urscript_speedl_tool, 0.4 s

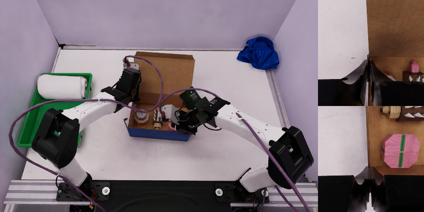R 84 845 393, -53 84 9, 11 -3 99, 3. L -114 835 573, 7 65 76, 100 0 -9, 5. Camera 943, 0 85 52, 100 0 0

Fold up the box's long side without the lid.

speedl(in_tool([0.000, 0.004, 0.000, 0.04, 0.00, 0.03]), a=5) # right
rq_move(255) # right
speedl(in_tool([0.000, 0.001, 0.000, 0.00, -0.01, 0.00]), a=5) # left
rq_move(255) # left
